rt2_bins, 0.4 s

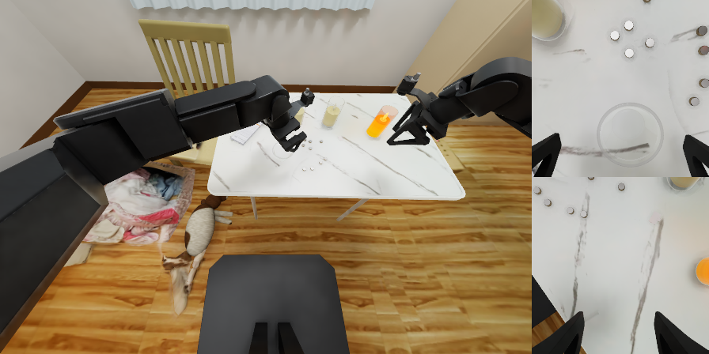R 533 -313 141, 21 31 -93, 82 -57 0, 54. L 579 -33 81, 17 -28 -95, -86 -52 -1, 99. Base. Camera 218 24 468, 50 0 -87, 0 -100 0

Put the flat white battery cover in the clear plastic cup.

0 132 127 128 130 127 117 175 115 152 144 127 131 130 2 128 128 128
